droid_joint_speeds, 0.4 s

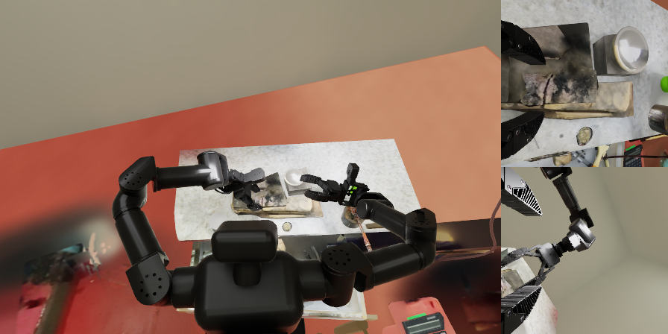R joints -66 -75 103 -93 -105 -16 75, 399 -212 202, 14 97 22, 86 -1 -50, 104. L joints -100 29 -110 -106 77 41 -13, 412 -47 63, 4 -50 -86, -100 -6 -1, 74. Camera -156 -21 1214, 54 0 -84, -4 -100 -3

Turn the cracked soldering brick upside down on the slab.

[0.00, 0.00, 0.00, 0.00, 0.00, 0.00, 0.00, 0.01, 0.06, -0.05, -0.01, 0.06, -0.02, -0.03, 0.01, 0.34]
